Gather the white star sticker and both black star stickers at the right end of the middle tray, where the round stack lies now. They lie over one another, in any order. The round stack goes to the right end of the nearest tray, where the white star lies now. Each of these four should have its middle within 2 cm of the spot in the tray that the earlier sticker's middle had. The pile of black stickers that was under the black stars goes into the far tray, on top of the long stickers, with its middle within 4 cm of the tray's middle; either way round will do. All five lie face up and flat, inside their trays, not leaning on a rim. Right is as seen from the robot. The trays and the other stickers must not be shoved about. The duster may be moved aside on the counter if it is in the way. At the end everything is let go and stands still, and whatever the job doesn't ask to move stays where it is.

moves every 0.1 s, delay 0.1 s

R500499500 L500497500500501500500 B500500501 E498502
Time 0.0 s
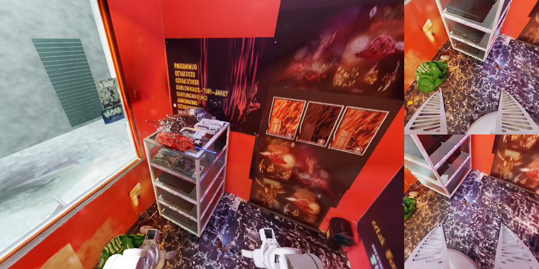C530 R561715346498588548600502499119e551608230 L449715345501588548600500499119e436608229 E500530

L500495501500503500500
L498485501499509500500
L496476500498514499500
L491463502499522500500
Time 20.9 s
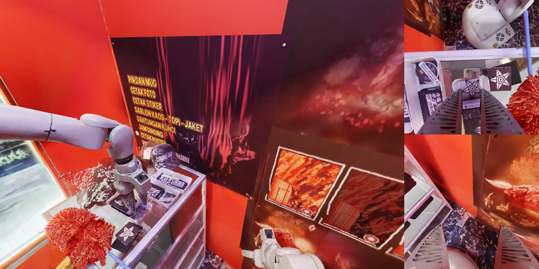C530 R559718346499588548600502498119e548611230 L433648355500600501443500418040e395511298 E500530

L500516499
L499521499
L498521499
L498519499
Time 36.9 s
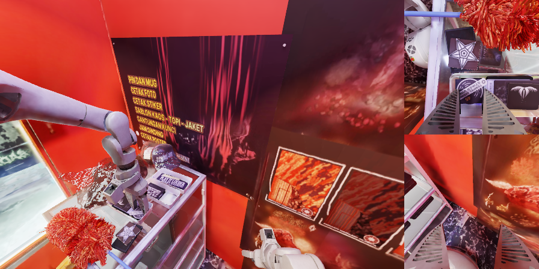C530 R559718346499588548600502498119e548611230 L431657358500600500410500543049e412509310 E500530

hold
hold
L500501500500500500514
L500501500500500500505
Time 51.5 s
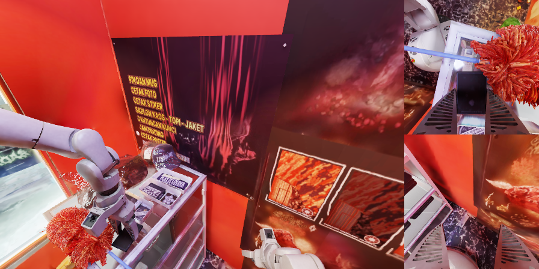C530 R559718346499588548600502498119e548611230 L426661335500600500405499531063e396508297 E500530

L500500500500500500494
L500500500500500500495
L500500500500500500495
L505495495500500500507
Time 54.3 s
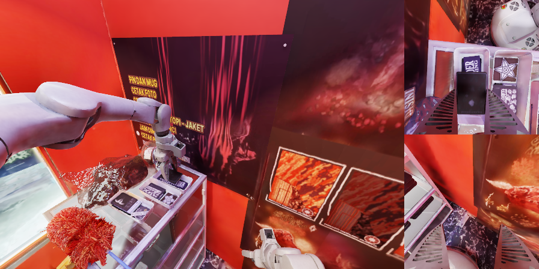C530 R559718346499588548600502498119e548611230 L458647400503600506456507411061e438523320 E500530

hold
L502500498
L502500498
hold
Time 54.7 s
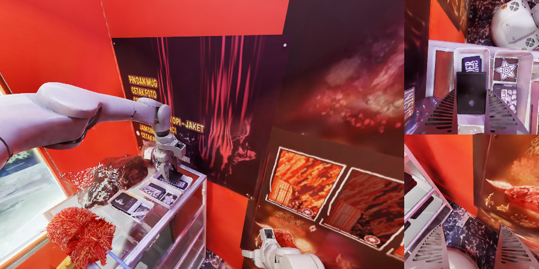C530 R559718346499588548600502498119e548611230 L458647400503600506456507410061e438523320 E500530

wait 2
L501502500
L501505501
L502509501501501500500
L502512500
L501510500
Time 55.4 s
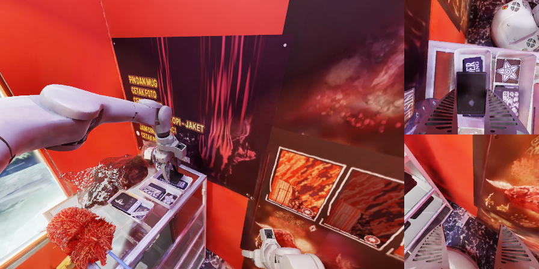C530 R559718346499588548600502498119e548611230 L459649400504600507456508410061e439524321 E500530

L499508500
L499504500
L499502500
L499501501
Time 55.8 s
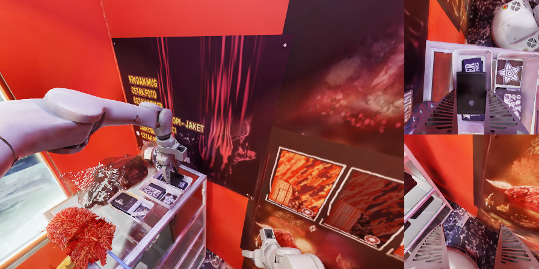C530 R559718346499588548600502498119e548611230 L459651400504600507456508411061e439526321 E500530

L498501501
L498501501
hold
hold
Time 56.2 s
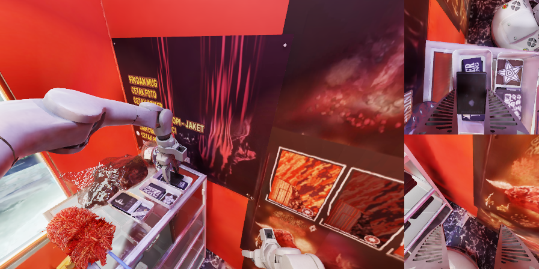C530 R559718346499588548600502498119e548611230 L459651400503600507456508411061e439526321 E500530

hold
L499501500500500500514
L500500500500500500505
hold
hold
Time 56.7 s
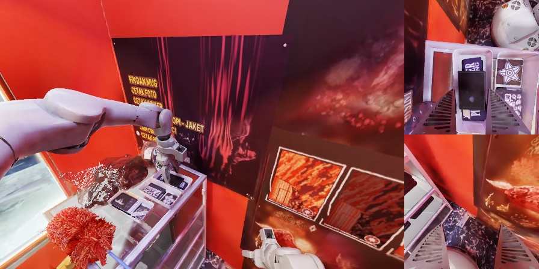C530 R559718346499588548600502498119e548611230 L459652400503600507455508411068e439526321 E500530

hold
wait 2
L500492500
L500484500
L495479493
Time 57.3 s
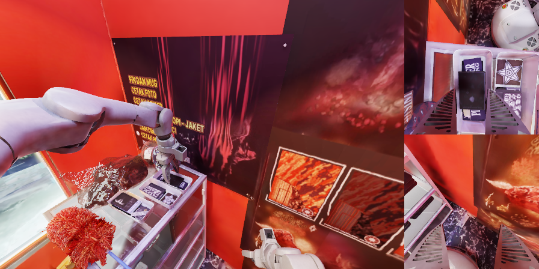C530 R559718346499588548600502498119e548611230 L459650400503600507455508411066e438524320 E500530

L491479485
L490478483
L490476483
L494484491
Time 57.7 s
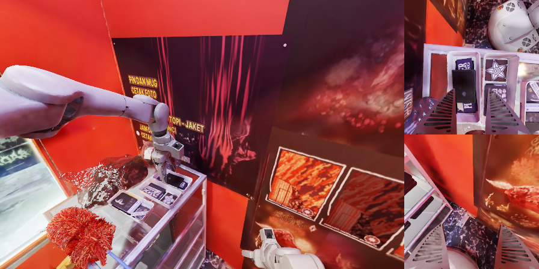C530 R559718346499588548600502498119e548611230 L456643394503600506454507411066e430516318 E500530

L498492499
hold
hold
hold
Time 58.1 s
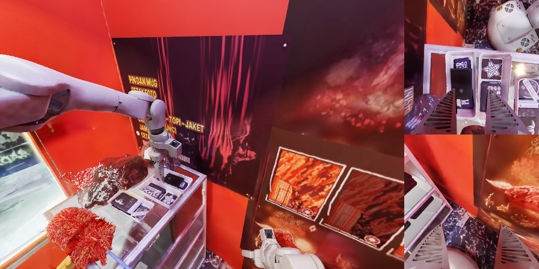C530 R559718346499588548600502498119e548611230 L455640392503600507455508411066e427512317 E500530

hold
hold
hold
hold
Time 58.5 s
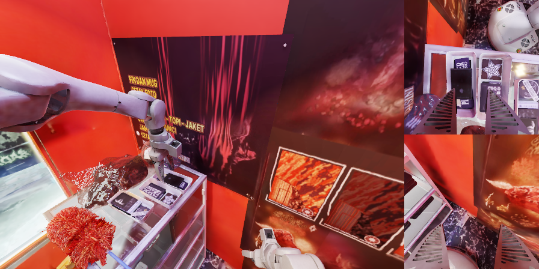C530 R559718346499588548600502498119e548611230 L455640392503600507455508411066e427512316 E500530

hold
hold
hold
hold
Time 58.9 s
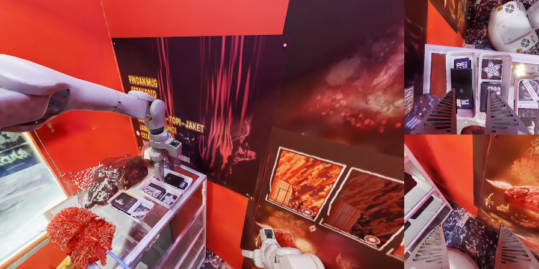C530 R559718346499588548600502498119e548611230 L455640392503600507455508411066e427512316 E500530

hold
hold
hold
hold
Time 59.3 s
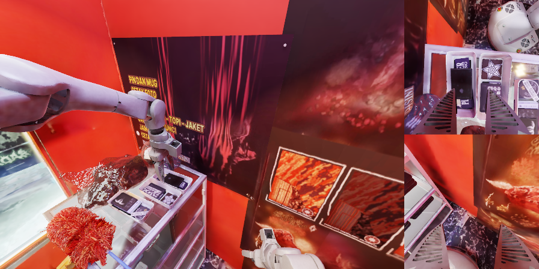C530 R559718346499588548600502498119e548611230 L455640392503600507455508411066e427512316 E500530

done
